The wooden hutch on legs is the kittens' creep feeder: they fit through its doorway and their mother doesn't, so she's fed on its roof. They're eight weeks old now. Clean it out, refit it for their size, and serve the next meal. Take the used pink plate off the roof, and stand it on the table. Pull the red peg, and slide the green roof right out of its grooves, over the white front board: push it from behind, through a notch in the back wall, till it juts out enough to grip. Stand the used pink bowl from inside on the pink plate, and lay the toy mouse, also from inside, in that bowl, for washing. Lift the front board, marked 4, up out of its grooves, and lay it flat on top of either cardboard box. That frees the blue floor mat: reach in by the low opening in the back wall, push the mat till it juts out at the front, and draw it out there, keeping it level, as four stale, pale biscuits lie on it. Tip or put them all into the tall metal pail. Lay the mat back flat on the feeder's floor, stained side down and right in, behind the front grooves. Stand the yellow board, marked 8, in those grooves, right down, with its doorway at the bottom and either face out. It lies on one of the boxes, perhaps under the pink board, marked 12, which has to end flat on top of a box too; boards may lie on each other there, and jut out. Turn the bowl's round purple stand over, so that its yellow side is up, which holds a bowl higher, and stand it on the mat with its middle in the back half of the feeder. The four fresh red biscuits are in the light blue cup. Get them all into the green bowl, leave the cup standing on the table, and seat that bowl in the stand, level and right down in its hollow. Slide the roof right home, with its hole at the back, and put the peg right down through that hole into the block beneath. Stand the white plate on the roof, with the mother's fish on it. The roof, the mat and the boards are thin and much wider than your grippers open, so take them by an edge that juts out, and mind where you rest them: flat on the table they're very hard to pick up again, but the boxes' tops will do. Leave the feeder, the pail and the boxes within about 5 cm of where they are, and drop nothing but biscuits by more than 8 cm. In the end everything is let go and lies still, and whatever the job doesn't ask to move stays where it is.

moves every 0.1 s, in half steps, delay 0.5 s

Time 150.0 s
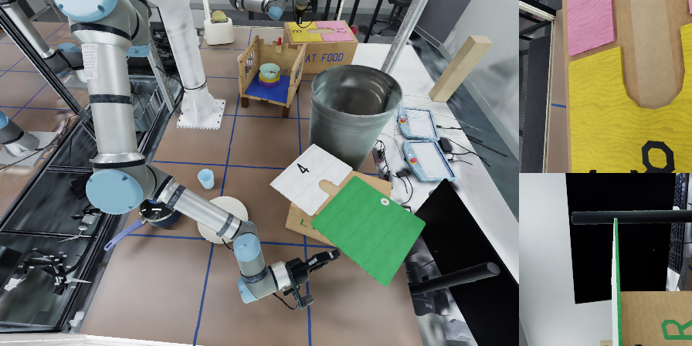C555 R563693304593500536500600500024 L568677693511576564497565424030

L392518471539556473500
L403528467541550475500
L413536466545548474500
L433546464547542474500
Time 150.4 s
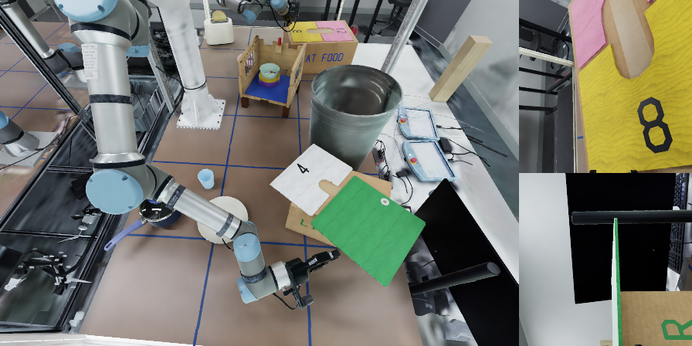C555 R563693304593500536500600500024 L554676691541560569487579440030

L449554464551536474500
L476562465553528473500
L494568470555524471500
L509562475547518474500
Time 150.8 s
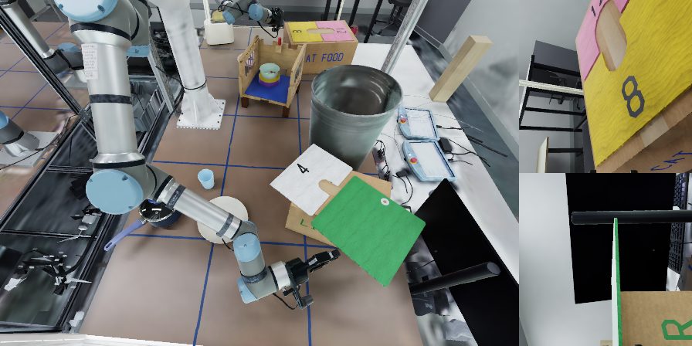C555 R563693304593500536500600500024 L543678689560545566484588455030

L516556482542514477500
L512538486528508485500
L509524493517506492500
L505514495509502495500
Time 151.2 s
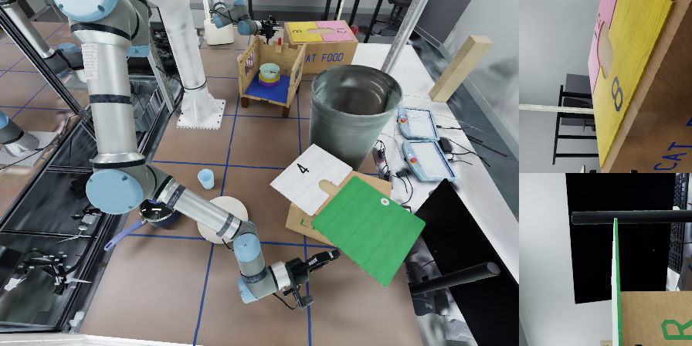C555 R563693304593500536500600500024 L535684684575521562490597479030

L502508498
L500504498
hold
hold
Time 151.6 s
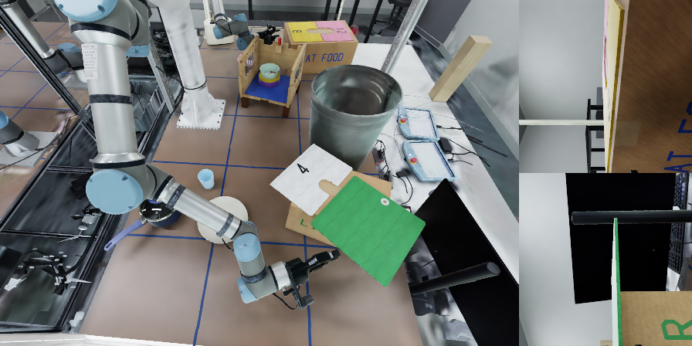C555 R563693304593500536500600500024 L536691682580504560498600496030

hold
hold
hold
L505494507496500502500
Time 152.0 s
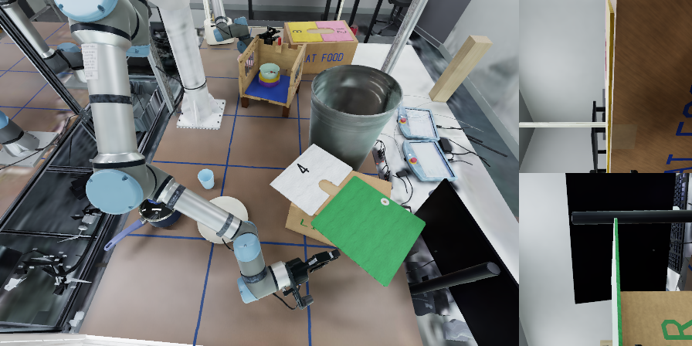C555 R563693304593500536500600500024 L537692682581500559500600500030

L510486515492500503500
L524470529483496506500
L534452546473494507500
L560432563459486513500
L582414577446480517500
L619414572434464524500
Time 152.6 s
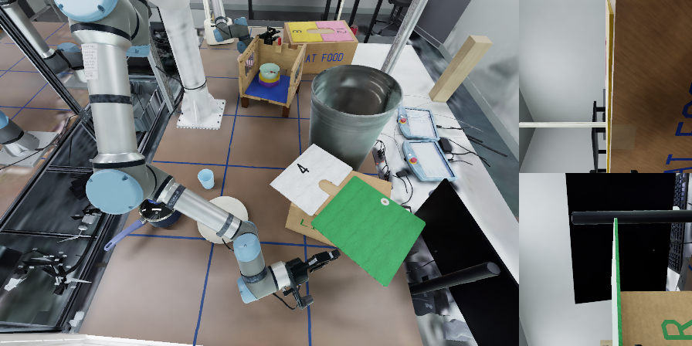C555 R563693304593500536500600500024 L537692682581500559500600500030

L649416563427450529500
L672434542425438533500
L688450522426430537500
L690468507428424541500
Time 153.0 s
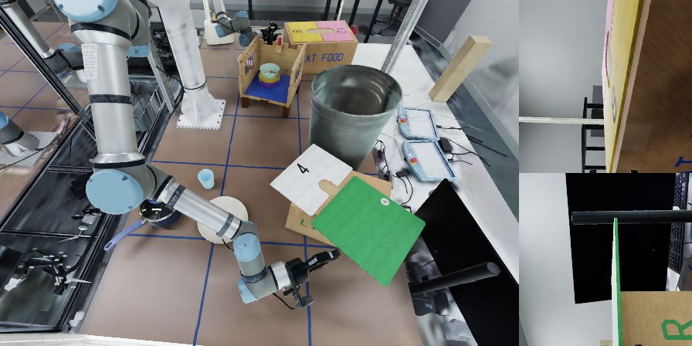C555 R563693304593500536500600500024 L541688687579509561497599489030

L687482498431420545500
L666500490435418546500
L645516487439420546500
L609530485448430538500
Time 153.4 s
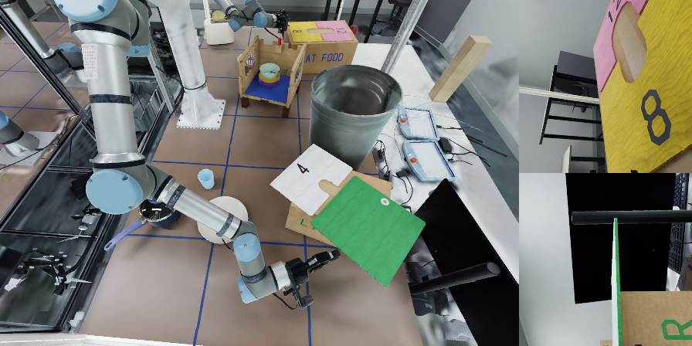C555 R563693304593500536500600500024 L556679695562535570491592461030

L577542487458442533500
L545548491470460522500
L524550495482474514500
L510544499489486507500
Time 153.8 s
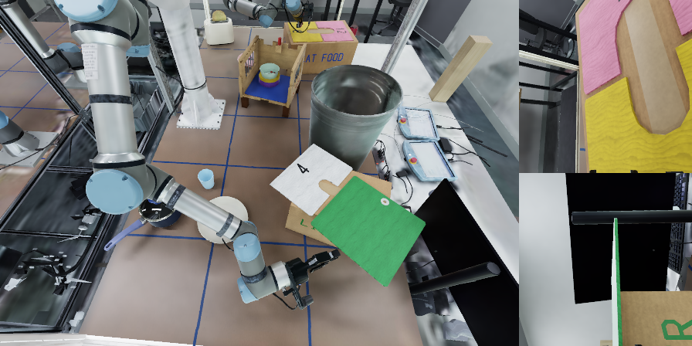C555 R563693304593500536500600500024 L578679696529564571493576435030

L502538500494492503500
L500524500
L500516500
L500510498
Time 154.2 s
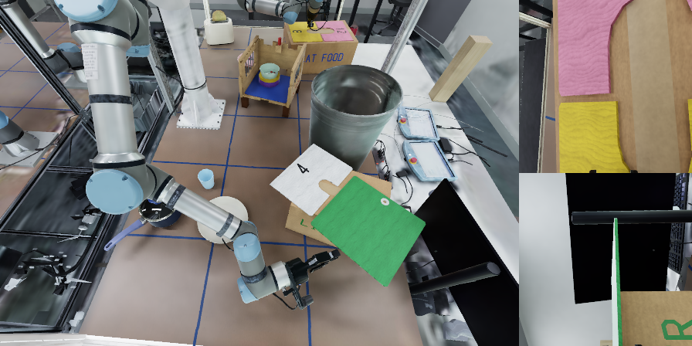C555 R563693304593500536500600500024 L589684695502579562501562421030

L500506500
hold
hold
hold
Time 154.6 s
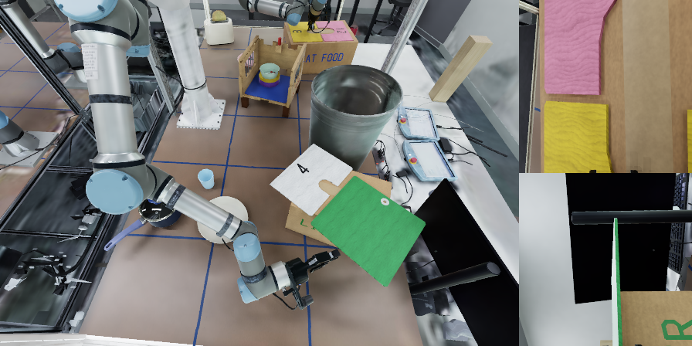C555 R563693304593500536500600500024 L589689695497580559504559420030

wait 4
L498500498
L498502496
L491502495
L487502495
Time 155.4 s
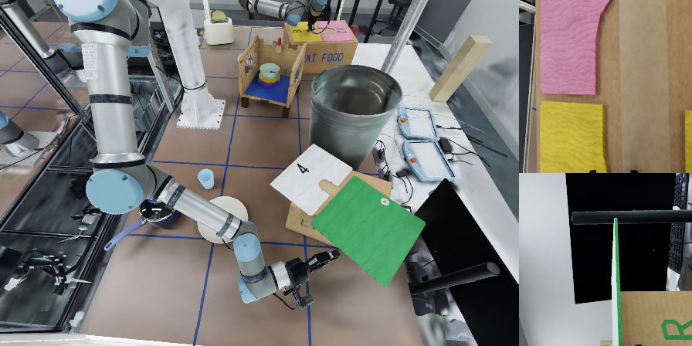C555 R563693304593500536500600500024 L589690694497581559504559419030

L481502496
L477502497
L476502499
L474502499
L472502499
L469502498
L466502498
L462502499
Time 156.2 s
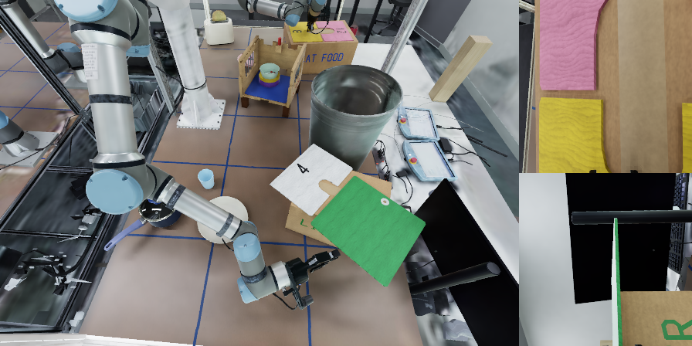C555 R563693304593500536500600500024 L588690694498581559504559419030

L457502497
L455502497
L455502497
L455502497
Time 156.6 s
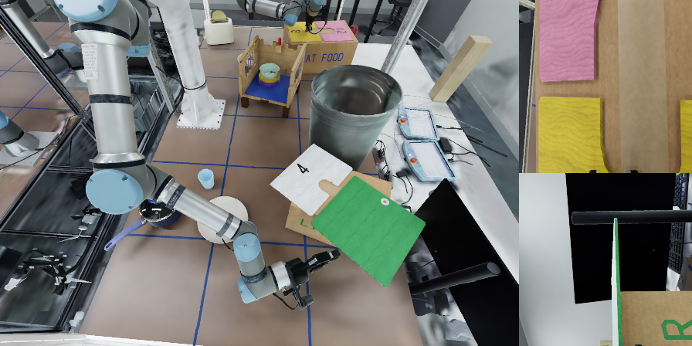C555 R563693304593500536500600500024 L585690694498581559504559419030

L455502497
L453502498
L456502499
L458502499
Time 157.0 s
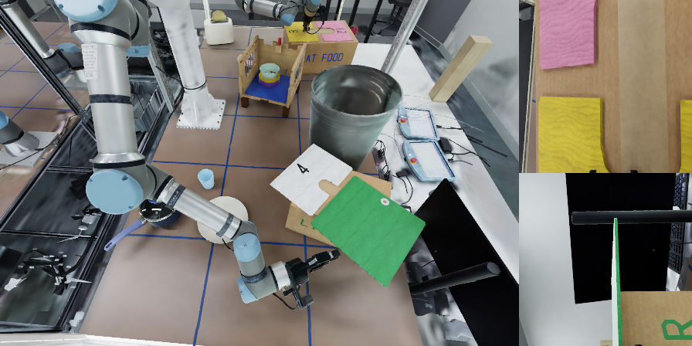C555 R563693304593500536500600500024 L580690694498581559504559419030

L500500500
L500500500
L506500499
L506500499
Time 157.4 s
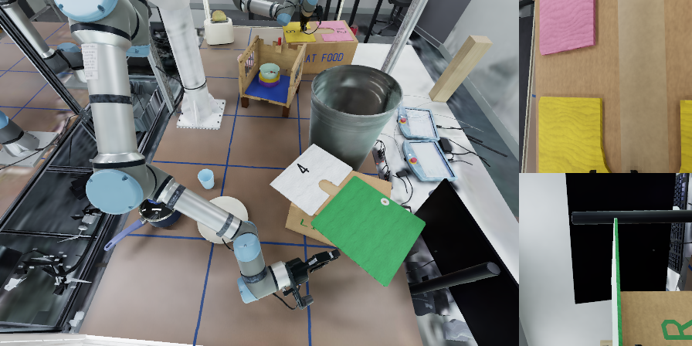C555 R563693304593500536500600500024 L576690693498581559504559419030

L516500500
L524500501
L524500501
L518500502
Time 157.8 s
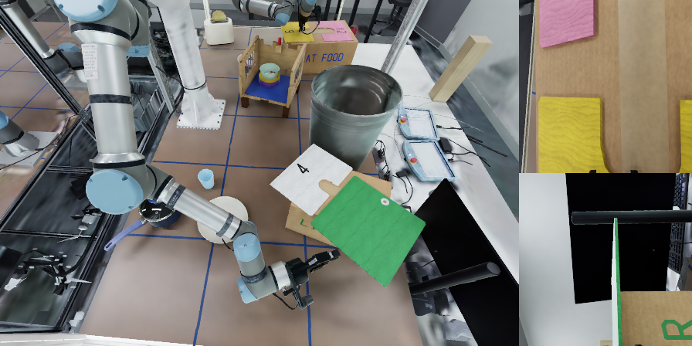C555 R563693304593500536500600500024 L574690693497581559504559419030

L512500501
L510500501
L508500501
L506500501
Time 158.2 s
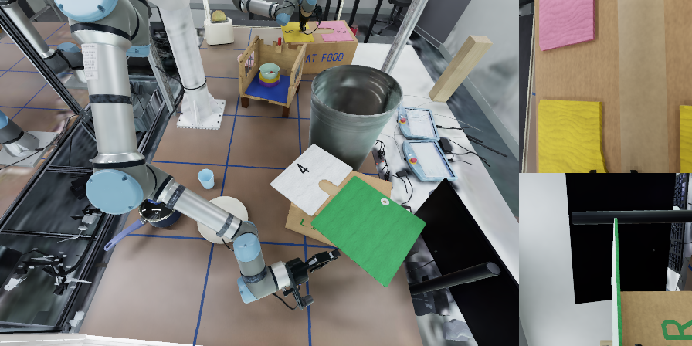C555 R563693304593500536500600500024 L575690693497581559504559419029

L504500502
hold
hold
L502484502
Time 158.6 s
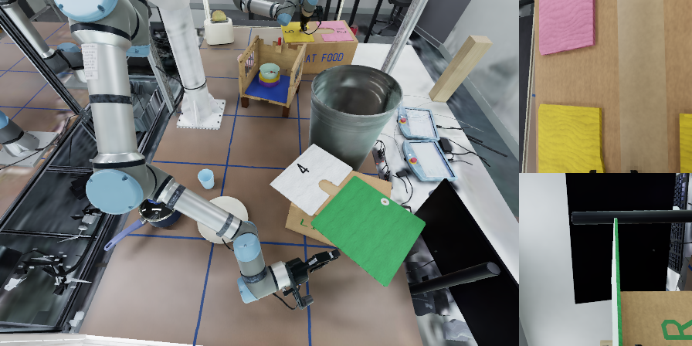C555 R563693304593500536500600500024 L576690693497581559504559419030

L502468502
L502440502502502498500
L502414502502506496500
L482410498512524486500
L461414497521542477500
L429434494532558468500
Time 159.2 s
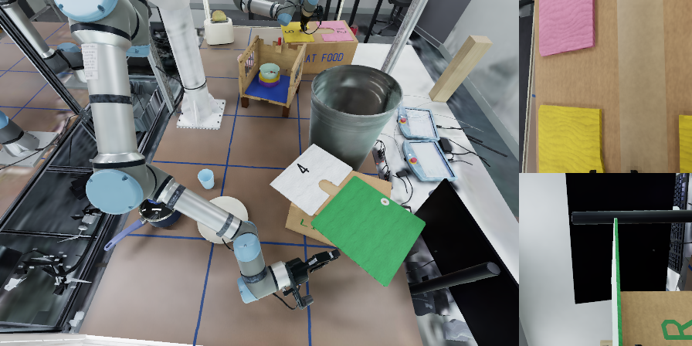C555 R563693304593500536500600500024 L577690693497581559504559419030

L402454490538570463500
L385470486540574463500
L377482481540572463500
L379492478538566467500
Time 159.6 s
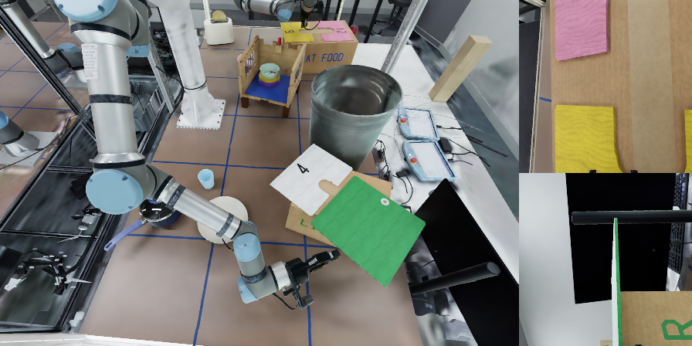C555 R563693304593500536500600500024 L576681693501580560502560420030

L384500476537560469500
L394506476535554474500
L402512475533550476500
L410518474533546476500
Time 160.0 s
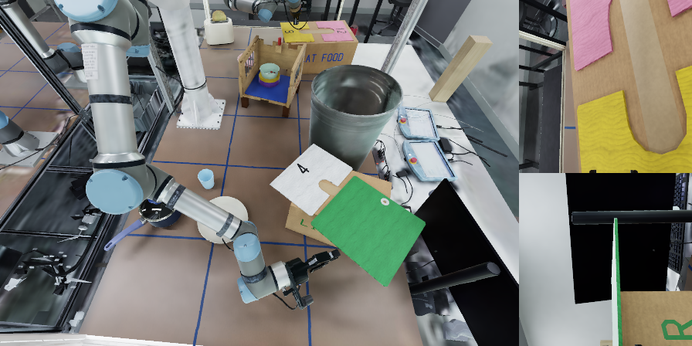C555 R563693304593500536500600500024 L566676693528568568491572431030

L416522474534542478500
L428530470536538478500
L438536467540534477500
L454540465542528479500
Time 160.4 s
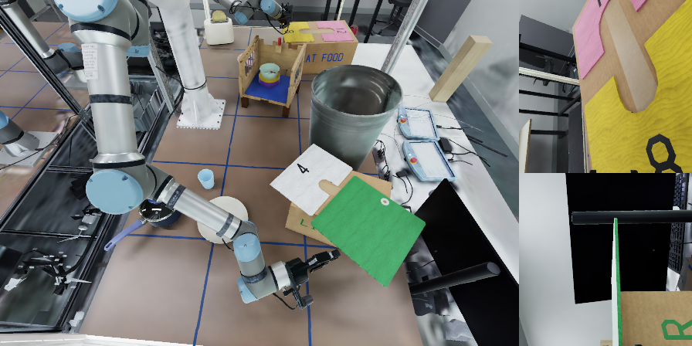C555 R563693304593500536500600500024 L551677691553552567485583447030

L466544466542524479500
L484552468546518478500
L500558468548514476500
L511554475544510477500
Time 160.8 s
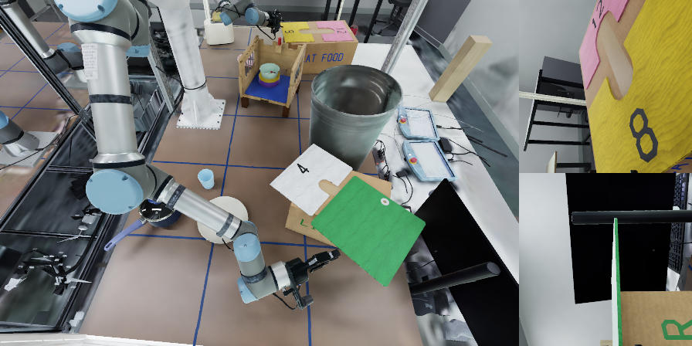C555 R563693304593500536500600500024 L541680688569537563485591462030

L518550480538508479500
L516534484526506485500
L511522489517504490500
L507512493509502495500
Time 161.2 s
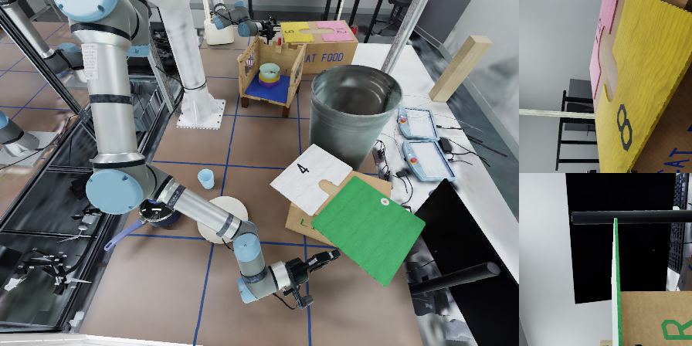C555 R563693304593500536500600500024 L537685684577519561491598481030

L503506496
L502502498
hold
hold
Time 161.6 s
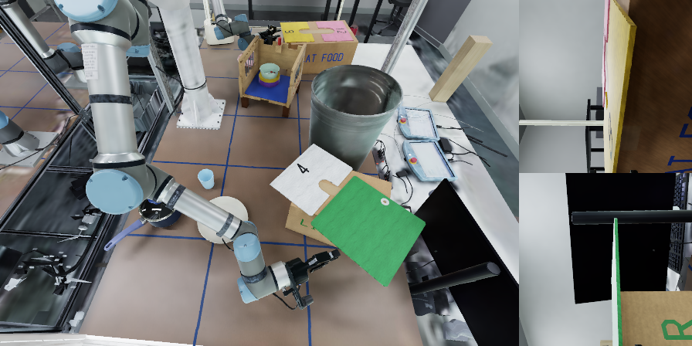C555 R563693304593500536500600500024 L538691682580503560499600497030

hold
hold
hold
hold
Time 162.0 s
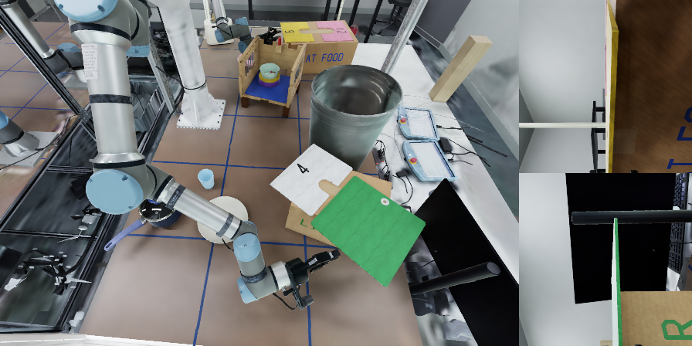C555 R563693304593500536500600500024 L539692682580500559500600500030

L513498507
L522496515
L542496529
L556494544
L558496547
L556496546
L540496533500500500470
L527496523500500500470
L516498514500500500470
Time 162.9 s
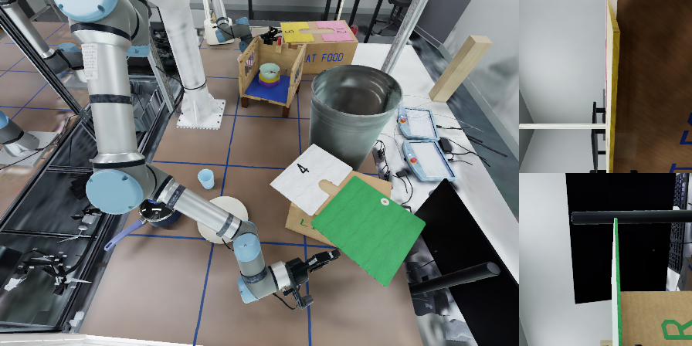C555 R563693304593500536500600500024 L541692683581500559500600500030

L507498509
L503498508500500500485
L501498506500500500495
L501498506500500500495
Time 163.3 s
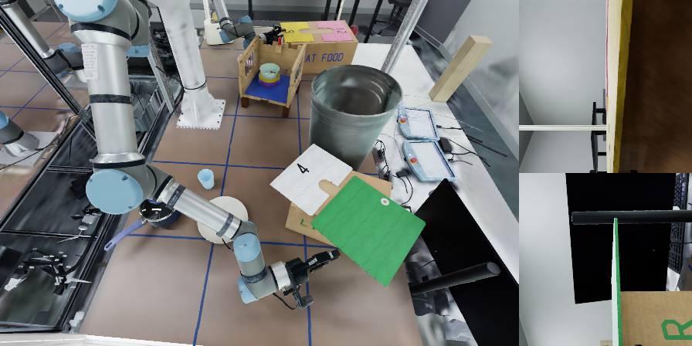C555 R563693304593500536500600500024 L547692687581500559500600500030

L500498504500500500495
L500498504
hold
hold
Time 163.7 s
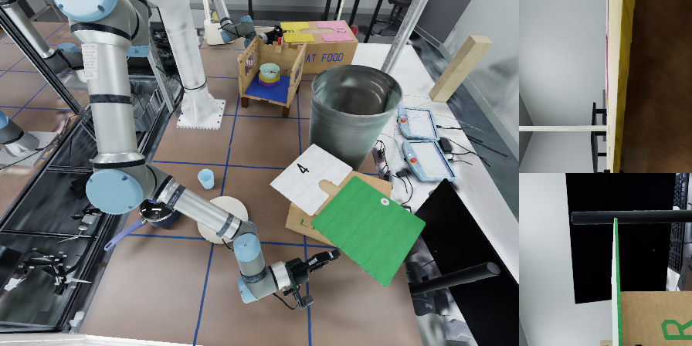C555 R563693304593500536500600500024 L549692688581500559500600500005

hold
hold
hold
hold
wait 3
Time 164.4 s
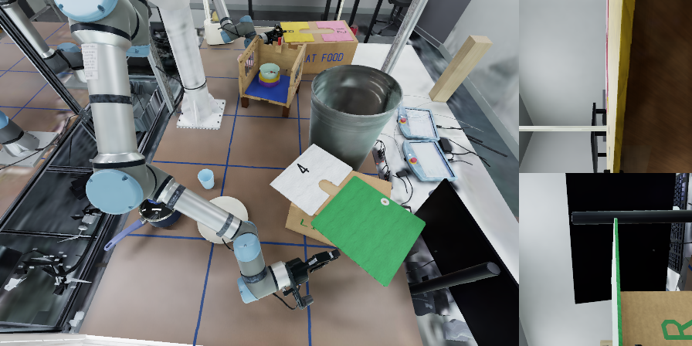C555 R563693304593500536500600500024 L549692689581500559500600500005

L500486500
L500470500
L500442496496500502495
L499418494491502507495
L499384472478502517495
L498360452467502526495
L506350417460492535495
L514346385454486540495
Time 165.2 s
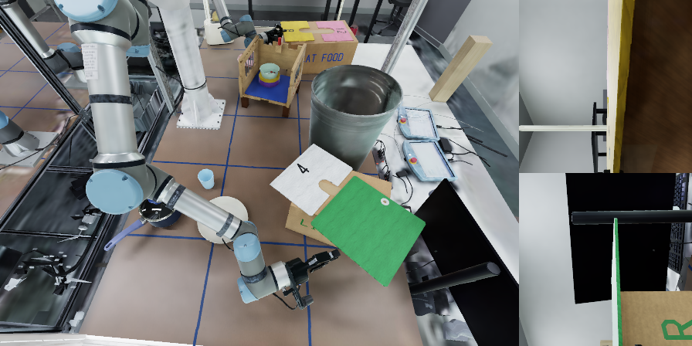C555 R563693304593500536500600500024 L549691689581500559500600500005

L525356358455476546495
L533364337455468548495
L535374325460462549495
L536380316462458549495
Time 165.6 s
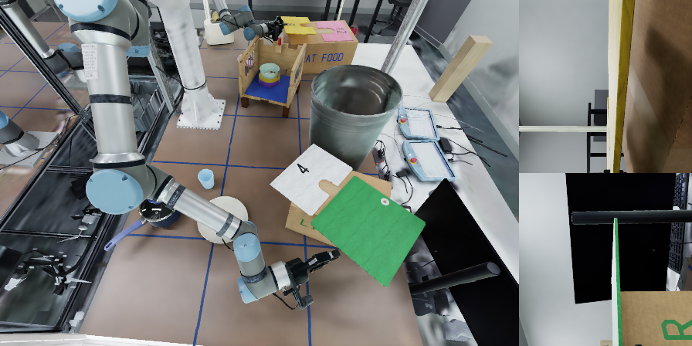C555 R563693304593500536500600500024 L549680687581507559496600494005

L535386308466454550495
L533390305470452550495
L528394299474450549495
L522396296478448549495
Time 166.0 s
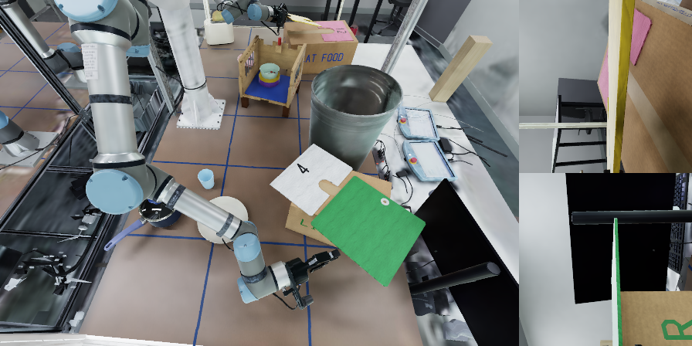C555 R563693304593500536500600500024 L551663674573531561481595475005

L515402291483448546495
L509406287489450544495
L498414285497454541495
L490422284504458536495
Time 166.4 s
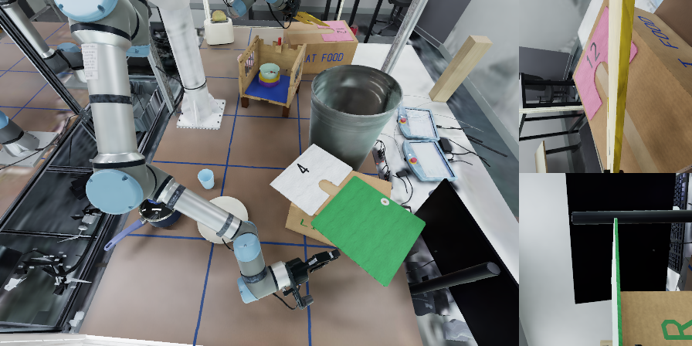C555 R563693304593500536500600500024 L557649649549556567467583455005

L476432283512464531495
L466440283517470528495
L451450280521478524495
L442456281525482521495
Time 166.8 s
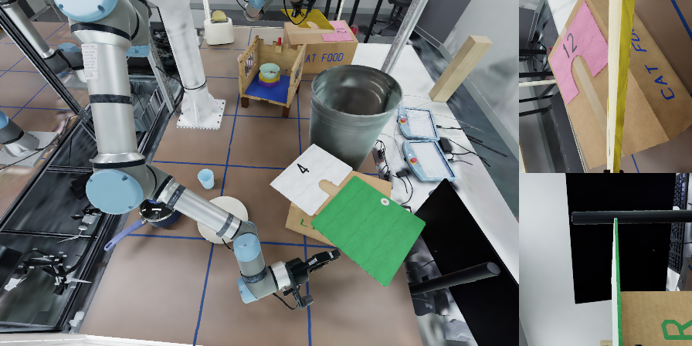C555 R563693304593500536500600500024 L559638625522568570463572441005

L430460285524490519495
L420462288524494517495
L409462293516498516495
L399460297510502515495
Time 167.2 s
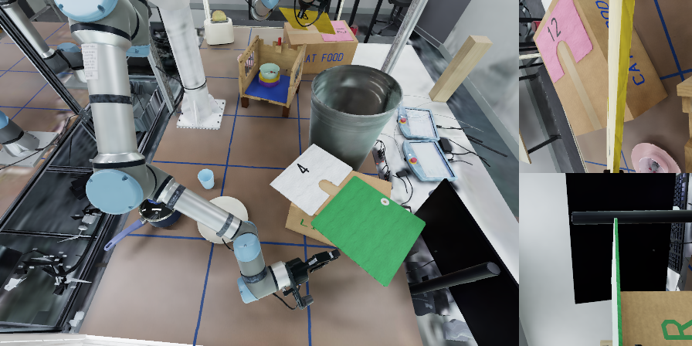C555 R563693304593500536500600500024 L559631602503568573463569438005

L390460306500504516495
L385460312490506515495
L385464327482506516495
L386466338476506515495
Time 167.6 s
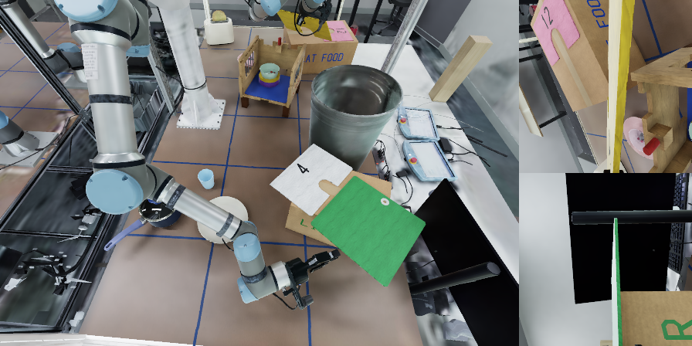C555 R563693304593500536500600500024 L551625573492560580460572443005

L385474347470504516495
L384482353464502516495
L383506363458498521495
L382528373453492526495
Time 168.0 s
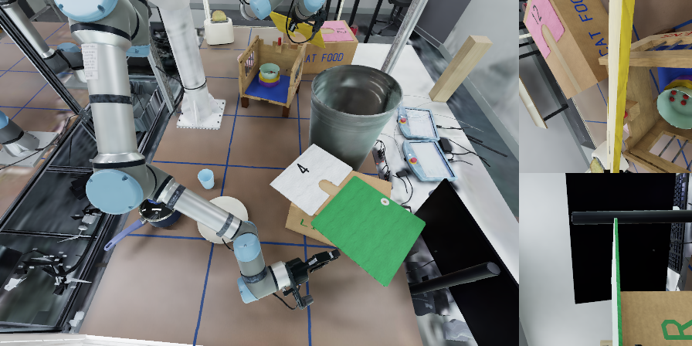C555 R563693304593500536500600500024 L539621550489558581455570444005

L395570410449484532495
L409602444448476536495
L430622502446468537495
L449630548444462535495
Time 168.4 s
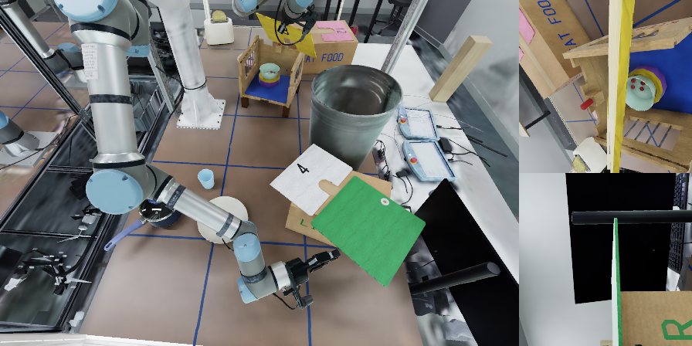C555 R563693304593500536500600500024 L526618532486566574450559437005

L468610586445460529495
L479592611447460525495
L489566606456466517495
L493546593463472512495
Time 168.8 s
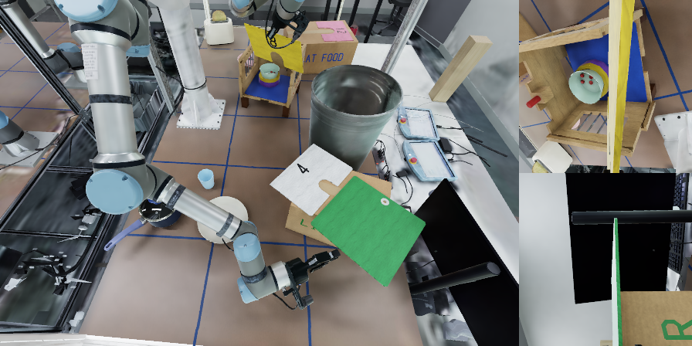C555 R563693304593500536500600500024 L513625520474577558448539424005

L496528565477482507495
L497516541486488504495
L499508522492494503495
L499504510
